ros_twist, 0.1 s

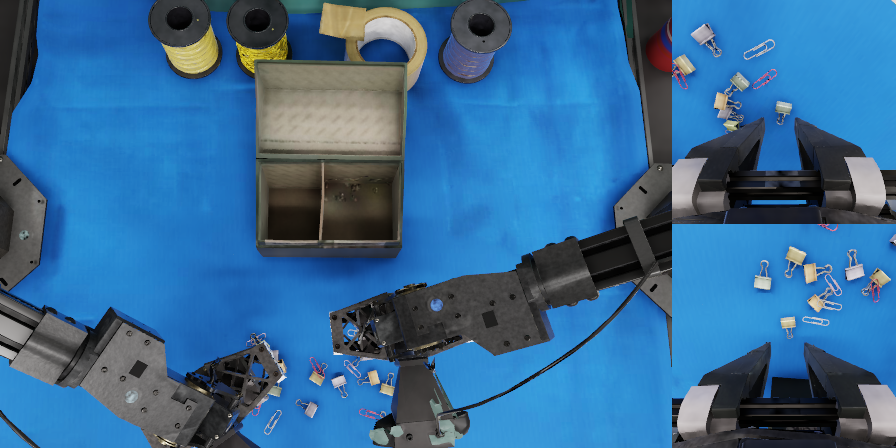R -120 -72 65, 0 0 -100, -10 99 0, 26. L -196 121 46, 1 -3 -100, -56 83 -3, 26. Camera -159 11 781, 23 -2 -97, 1 -100 2

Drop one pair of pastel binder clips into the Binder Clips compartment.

right_twist: {linear: {x: -0.004, y: -0.005, z: -0.019}, angular: {x: -0.01, y: 0.02, z: 0.05}}
right_gripper: {position: 0.027}
left_twist: {linear: {x: 0.001, y: -0.006, z: -0.008}, angular: {x: 0.07, y: -0.02, z: -0.21}}
left_gripper: {position: 0.026}
